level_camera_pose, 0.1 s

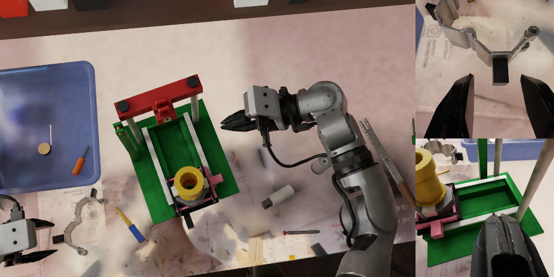R 34 781 248, -90 44 -8, -9 0 100, 2. L -286 860 57, 68 71 16, 22 1 -98, 41. Camera 899, 0 96 27, 100 0 0
R509695312410544492491500600002 L428715264568571516522501402041

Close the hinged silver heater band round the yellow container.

R509694312410543493492500600001 L430717264569571515521500402040
